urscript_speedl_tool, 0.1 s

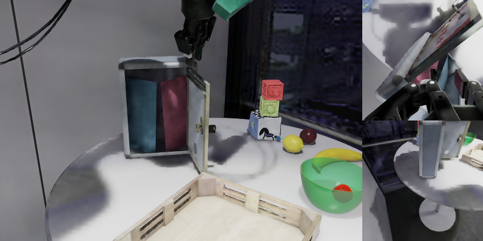R 30 158 813, -6 93 36, -57 26 -78, 30. Camera 473, 0 37 93, 100 0 0

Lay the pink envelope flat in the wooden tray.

speedl(in_tool([-0.047, 0.091, 0.133, 0.22, -0.25, 0.93]), a=5)
rq_move(169)
